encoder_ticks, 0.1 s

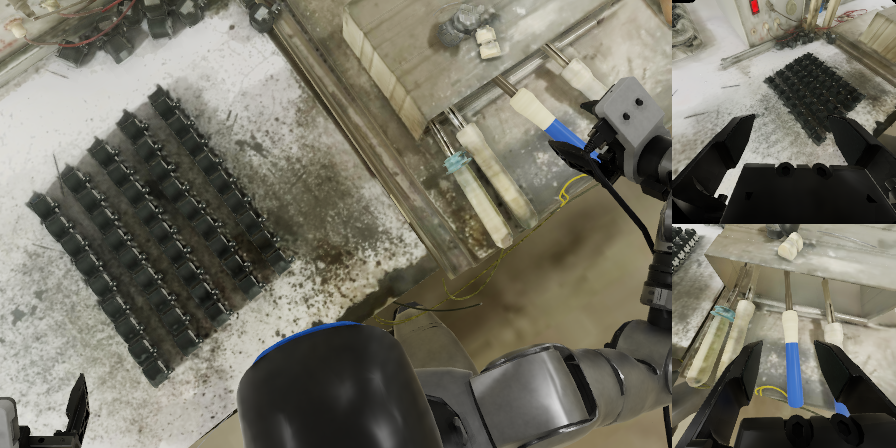R joints 2 -47 -38 8 12 27 71, 231 -345 100, 67 36 -64, 46 -89 -2, 55. L joints 17 41 73 -49 -11 75 -81, 162 281 179, 75 -29 -59, -35 -94 2, 82. Camera 88 -4 967, 15 -6 -99, -35 -94 0
2068,1517,1617,2139,2188,2356,2855,55,2241,2515,2878,1494,1917,2902,1129,82

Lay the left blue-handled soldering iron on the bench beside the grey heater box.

2047,1506,1629,2209,2176,2292,2872,54,2241,2515,2878,1494,1917,2902,1129,82
